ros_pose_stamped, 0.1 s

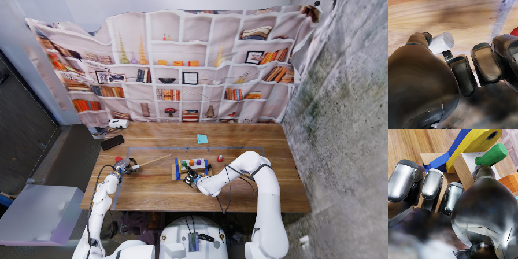R 541 52 99, 90 43 -13, 13 1 99, 27, tips 43 -148 238, 44 -186 237, 36 -146 143, 59 -145 137, 72 -151 119. L 575 396 72, 18 -45 -87, 92 40 -2, 20, tips -42 158 222, -42 191 221, -21 159 126, 2 160 127, 18 171 111. Camera -65 37 1289, 62 -3 -78, -2 -100 2
right_pose: {position: {x: 0.5411, y: 0.0515, z: 0.0991}, orientation: {x: 0.416, y: 0.625, z: 0.568, w: 0.339}}
right_gripper: {position: 0.0273}
right_thumb: {thumb_x: 0.0430, thumb_y: -0.1485, thumb_z: 0.2378}
right_index: {index_x: 0.0442, index_y: -0.1856, index_z: 0.2372}
right_middle: {middle_x: 0.0360, middle_y: -0.1458, middle_z: 0.1429}
right_ring: {ring_x: 0.0594, ring_y: -0.1454, ring_z: 0.1375}
right_little: {little_x: 0.0718, little_y: -0.1511, little_z: 0.1186}
left_pose: {position: {x: 0.5753, y: 0.3956, z: 0.0724}, orientation: {x: 0.528, y: 0.811, z: -0.144, w: 0.207}}
left_gripper: {position: 0.0205}
left_thumb: {thumb_x: -0.0416, thumb_y: 0.1580, thumb_z: 0.2224}
left_index: {index_x: -0.0420, index_y: 0.1909, index_z: 0.2214}
left_middle: {middle_x: -0.0207, middle_y: 0.1595, middle_z: 0.1264}
left_ring: {ring_x: 0.0018, ring_y: 0.1600, ring_z: 0.1266}
left_little: {little_x: 0.0181, little_y: 0.1714, little_z: 0.1111}

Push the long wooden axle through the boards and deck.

right_pose: {position: {x: 0.5412, y: 0.0516, z: 0.0994}, orientation: {x: 0.416, y: 0.624, z: 0.568, w: 0.340}}
right_gripper: {position: 0.0000}
right_thumb: {thumb_x: 0.0431, thumb_y: -0.1485, thumb_z: 0.2378}
right_index: {index_x: 0.0442, index_y: -0.1854, index_z: 0.2371}
right_middle: {middle_x: 0.0359, middle_y: -0.1459, middle_z: 0.1427}
left_pose: {position: {x: 0.5515, y: 0.4039, z: 0.0762}, orientation: {x: 0.580, y: 0.775, z: -0.157, w: 0.197}}
left_gripper: {position: 0.0000}
left_thumb: {thumb_x: -0.0417, thumb_y: 0.1579, thumb_z: 0.2224}
